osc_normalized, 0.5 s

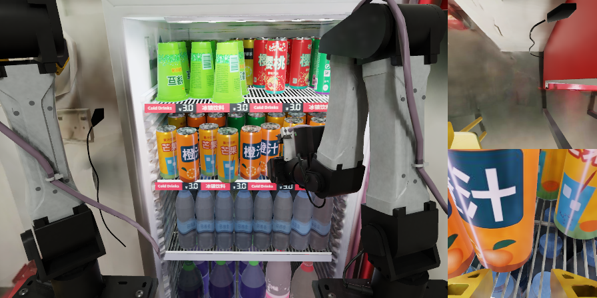R 366 -125 44, 92 20 -34, 21 -98 1, 36. L 270 402 308, 48 4 -87, 3 -100 -3, 94. Camera -310 2 371, 93 3 -38, 3 -100 -1

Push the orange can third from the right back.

[-0.018, 0.075, -0.030, -0.011, 0.020, 0.005, 0.26, 0.000, 0.000, 0.000, 0.000, 0.000, 0.000, -1.00]
